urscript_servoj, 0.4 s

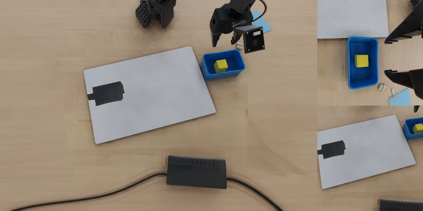R joints -48 1 -2 89 54, 132 157 89, 2 0 -100, 17 -99 1, 36. Camera 399 4 444, -31 1 -95, 0 100 1
servoj([-0.8400, 0.0246, -0.0345, 1.5572, 0.9511])
rq_move(175)

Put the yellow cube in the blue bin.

halt
